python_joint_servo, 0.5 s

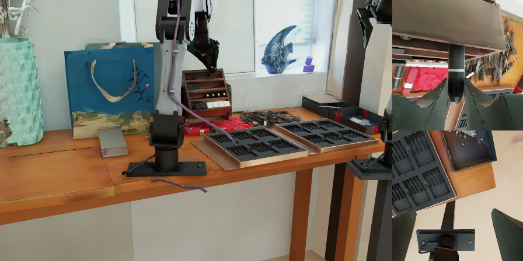R joints -12 85 110 -87 -6 -9, 273 -354 304, 48 0 -87, -2 -100 -1, 87. L joints -15 108 109 -61 0 -55, 429 164 208, 49 -13 -86, 54 -74 41, 17. Camera -1015 268 444, 95 -3 -31, -4 -100 0
right.servo_j([-0.205, 1.476, 1.922, -1.517, -0.097, -0.160])
right.gripper.move(0.087)
left.servo_j([-0.269, 1.888, 1.909, -1.063, -0.006, -0.967])
left.gripper.move(0.017)

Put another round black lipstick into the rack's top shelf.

left.servo_j([-0.252, 1.929, 1.930, -1.032, -0.011, -0.948])
left.gripper.move(0.014)
